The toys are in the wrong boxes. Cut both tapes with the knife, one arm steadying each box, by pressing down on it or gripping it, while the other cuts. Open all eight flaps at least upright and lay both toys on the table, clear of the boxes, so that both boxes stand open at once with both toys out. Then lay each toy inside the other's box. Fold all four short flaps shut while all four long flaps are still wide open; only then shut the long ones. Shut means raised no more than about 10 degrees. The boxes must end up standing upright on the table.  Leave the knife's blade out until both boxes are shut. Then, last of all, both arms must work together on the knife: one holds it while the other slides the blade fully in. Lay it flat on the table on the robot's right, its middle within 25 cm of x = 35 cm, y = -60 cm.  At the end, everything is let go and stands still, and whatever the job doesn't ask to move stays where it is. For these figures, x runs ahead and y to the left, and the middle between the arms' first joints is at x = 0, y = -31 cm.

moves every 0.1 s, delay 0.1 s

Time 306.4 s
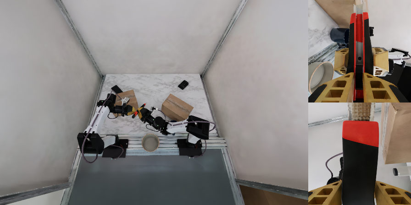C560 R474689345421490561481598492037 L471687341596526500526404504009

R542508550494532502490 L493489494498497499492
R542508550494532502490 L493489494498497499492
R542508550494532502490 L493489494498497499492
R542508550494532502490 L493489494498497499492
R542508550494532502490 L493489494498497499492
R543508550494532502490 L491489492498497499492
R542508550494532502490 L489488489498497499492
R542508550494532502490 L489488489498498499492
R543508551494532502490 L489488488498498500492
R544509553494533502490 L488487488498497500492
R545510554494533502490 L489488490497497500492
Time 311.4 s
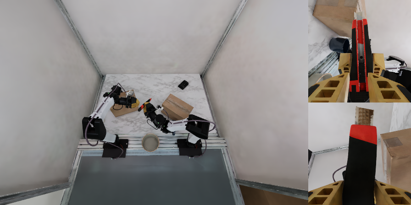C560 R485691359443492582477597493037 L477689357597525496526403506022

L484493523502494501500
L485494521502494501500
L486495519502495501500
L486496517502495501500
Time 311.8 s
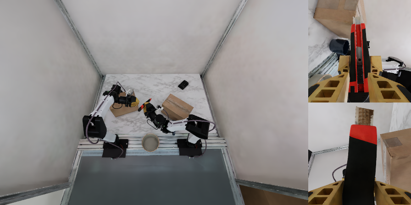C560 R485691359443492582477597493037 L476688359597525496526403506022

L487496517502495500500
L487495517502495500500
L487495517502494500500
L489496514501495501500
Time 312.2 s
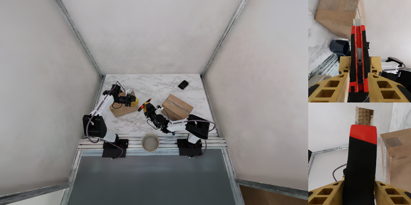C560 R485691359443492582477597493037 L475688361597525498525403506022

L494498507
L498499504
L499501501
L499502501
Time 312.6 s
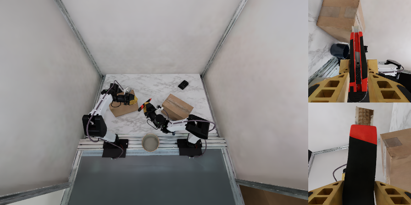C560 R485691359443492582477597493037 L473687363597525501525403505022

L499502501
hold
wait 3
R507503506496500492490
R515505512493501485490
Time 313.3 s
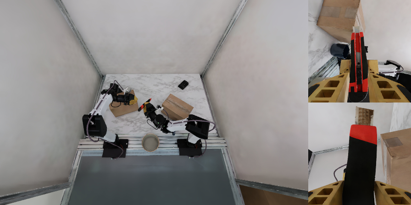C560 R485691359443492582477597493037 L473687364597525501525403506022

R525508518489500479490
R531506519487499477490
R533513516483496476490
R532525512480493474490
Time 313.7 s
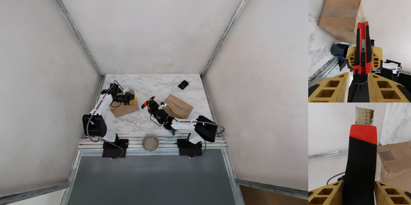C560 R493690366446507584492599487037 L473687364597526501526404506022

R534527511480493476490
R537523511481493478490
R539514512483494481490
R527507504488494487490
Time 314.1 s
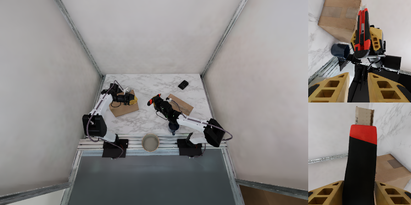C560 R504695374448531580511595470037 L473687364597526501526404506022

R526502504490495489490
R528501505491495488490
R535495512491496488490
R531492510494498490490
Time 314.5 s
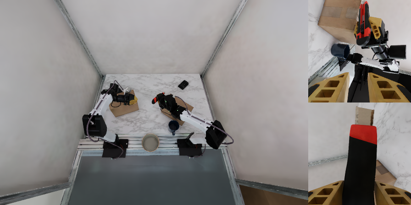C560 R513696379451544575521590461037 L473687364597526501526404506022

R530495508494497489490
R531501507492496488490
R536501511491497487490
R531503510492498489490
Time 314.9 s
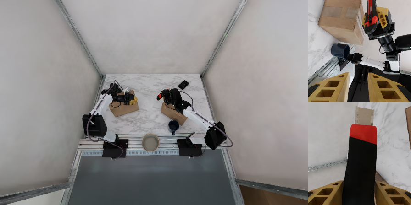C560 R524693386456551574528586458037 L473687364597526501526404506022

R529509507491497488490
R530513506489497487490
R538511511488498486490
R531508507490499488490
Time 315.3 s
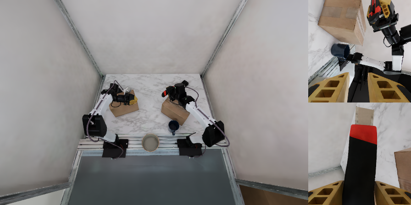C560 R534693393462559572536581453037 L473687364597526501526404506022

R530509506489497488490
R531513505487496488490
R538513510486497487490
R532512504488497489490
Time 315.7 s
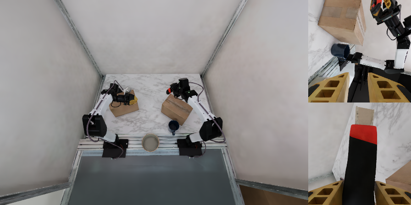C560 R544693400470567568543573447037 L473687364597526501526404506022

R529513503487496490490
R529514504487496490490
R535514510486497489490
R529514504488498491490
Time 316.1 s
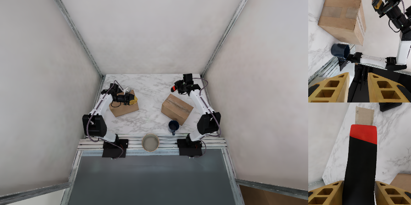C560 R554695406477574563550565442037 L473687364597526501526404506022

R527518502488498490490
R527522503489499489490
R533524509489500487490
R528521504490501489490
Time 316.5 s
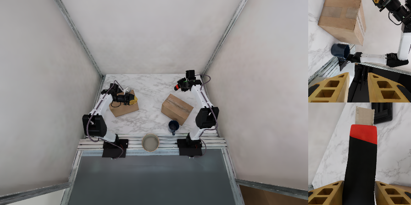C560 R562699412482579558556557439037 L473687364597526501526404506022

R527527495488502487490
R526533488486502485490
R527537487485502484490
R528544484483502483490
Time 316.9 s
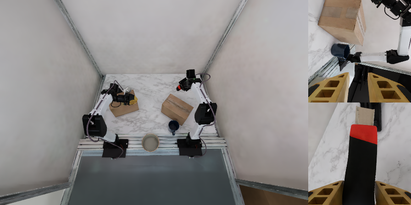C560 R568706415491584553560547436037 L473687364597526501526404506022

R528546480482502482490
R526545478482501482490
R525550473481501482490
R524556469479500481490
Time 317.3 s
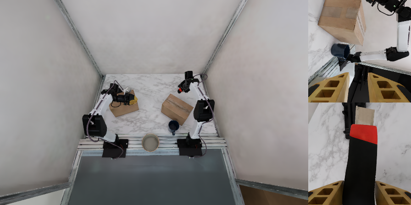C560 R574716415503589546566533432037 L473687364597526501526404506022

R522557467479500481490
R518554470481499483490
R515548473483499486490
R510542477486498488490
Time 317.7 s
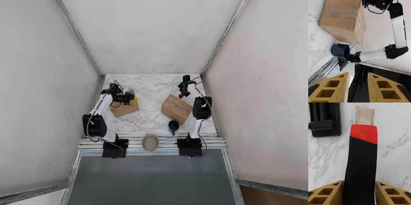C560 R579731410515593532569514429037 L473687364597526501526404506022

R507534479488498490490
R505530480490498492490
R504526482492499494490
R504525483492499495490
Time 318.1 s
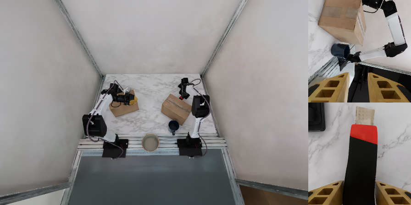C560 R580739409520594528570506429037 L473687364597526501526404506022

R504523483492499495490
R504522483492499495490
R504519482492500495490
R504519481492500495490
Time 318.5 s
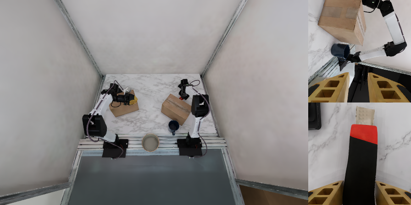C560 R580742409520594528571506430037 L473687364597526501526404506022

R504520481492500495490
R504521480492500495490
R503519481491500495490
R503516481491500495490
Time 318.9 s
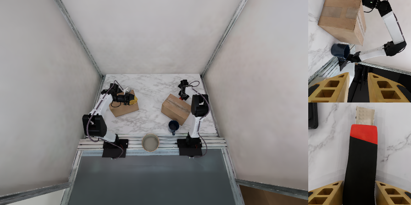C560 R581745409520594528571506430037 L472687364597526501526404506022

R503512481492500495490
R503510482492500496490
R503510482492500496490
R503509482493500496490
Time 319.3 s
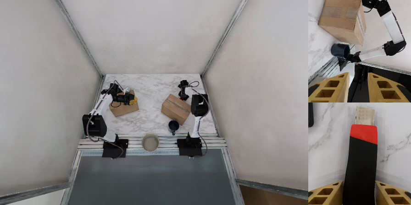C560 R581746409521594528571505429037 L472687364597526501526404506022

R503509483493500497490
R502506487494500498490
R501503491496500499490
R501503492496500500490
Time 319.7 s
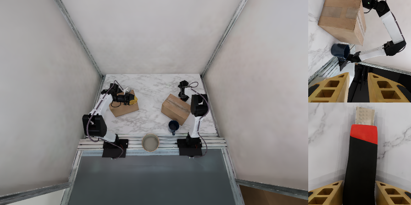C560 R581747407523594526571502430037 L472687364597526501526404506022

R501503492496500500490
R501503492496500500490
R501503493496500500490
R501503493497500500490
R501503494497500500490
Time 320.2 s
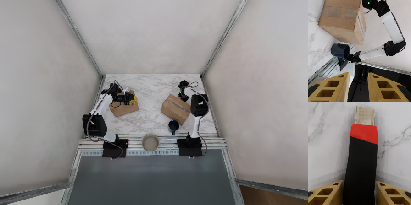C560 R581747406524594525571501430037 L472687364597526501526404506022

R501503495
R500503495
R500503495
R500502496
R501503496
R500503496
R500503496
R500503496
R500502496
R500502497
R500502497
R500502497
R500502497
R500502497
R500502497
R500502497
R500502497499500500526
R500502497499500500526
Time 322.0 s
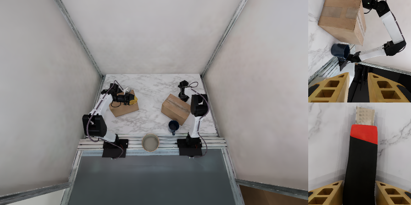C560 R581747406524594524571500430037 L472687364597526501526404506022

R500502497499500500524
R499500504
R498500505
R498501505
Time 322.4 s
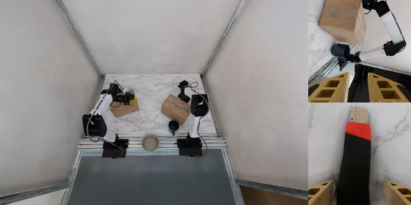C560 R582748404525595521571497429061 L472687364597526501526404506022

R498501505
R498484502501500502500
R498468499500500501500
R499453496498500501500
R498438500501500502500
R497425516509500502500
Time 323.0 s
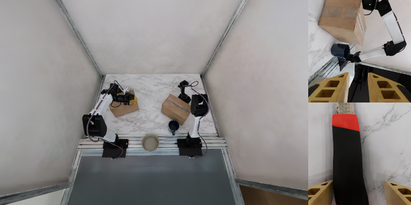C560 R582745398526596511571489430061 L472687364597526501526404506022

R497418525515500503500
R497433525516500503500
R497451520515500502500
R498468515512500502500
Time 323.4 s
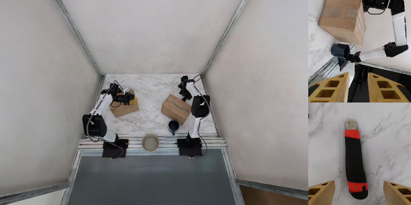C560 R582731401526596512571490430061 L472687364597526501526404506022

R498473517512500502500
R497472519513500502500
R497472521514500502500
R497473521514500502500
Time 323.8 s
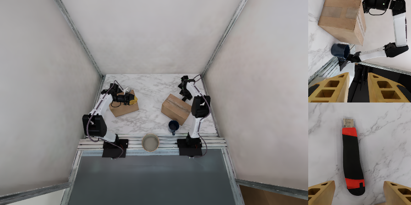C560 R582729400526596511571489430061 L472687364597526501526404506022

R497478519512500502500
R498487514509500502500
R498497510505500501500
R498503505
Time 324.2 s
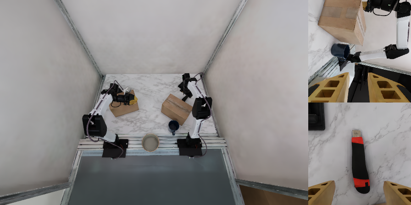C560 R582722403525595521571497429061 L472687364597526501526404506022

R499504502
R499504500
R499505499
R499505498
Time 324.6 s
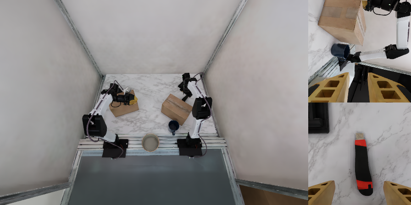C560 R581722405524594523571499429061 L472687364597526501526404506022

R500504498
R500504497
R500504497
R500504498
R500504498
R500504498
R500504498 L500488495500500500538
R500504498 L500477491499500500538
R500504498 L500466487498500500520
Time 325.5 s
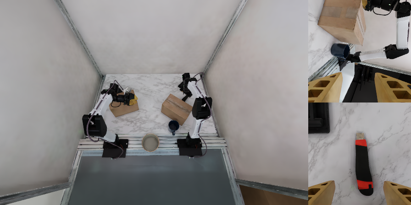C560 R581722405524594523571499429061 L472686364597526501526404507049

R500504498 L500460483497500500500
R500503498 L500458481499500500500
R500503499 L500458482501500500500
L500471486
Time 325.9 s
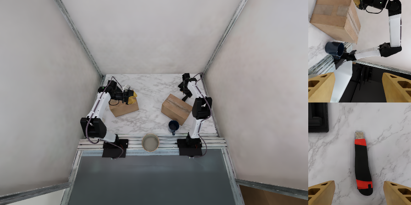C560 R581723404524594522571499429062 L472675362597526501526404506059

L501483489
L501493490
L501495492
L501495492
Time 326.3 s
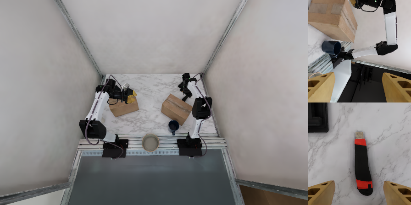C560 R581723404524594522571499429062 L472671360597526502526404505059

L501495493
L501495494
L501497496
L500499498
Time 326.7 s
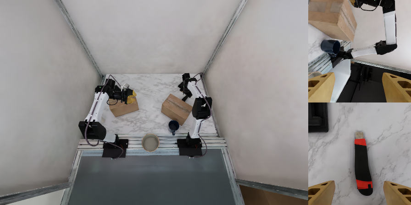C560 R581723404524594522571498429062 L472670359597526502526404506059

hold
hold
hold
hold
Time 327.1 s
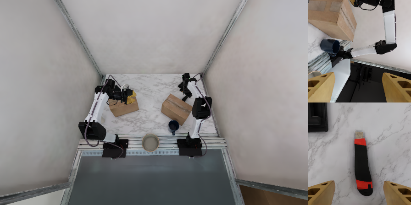C560 R581723404524595522571498429062 L472669359597526502526404506059

hold
hold
hold
hold
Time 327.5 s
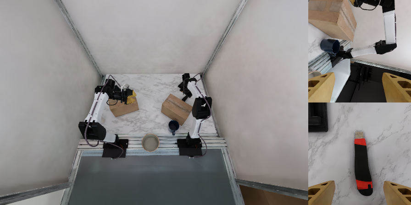C560 R581723404524595522571498429062 L472669359597526502526404506059

hold
hold
hold
hold
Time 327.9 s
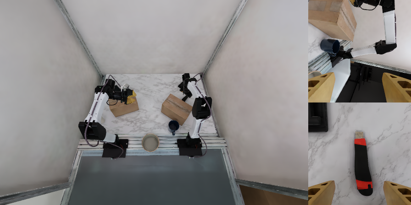C560 R581723404524595522571498429062 L472669359597526502526404506059

hold
hold
hold
hold
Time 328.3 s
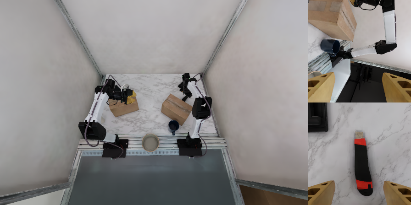C560 R581723404524595522571498429062 L472669359597526502526404506059

done
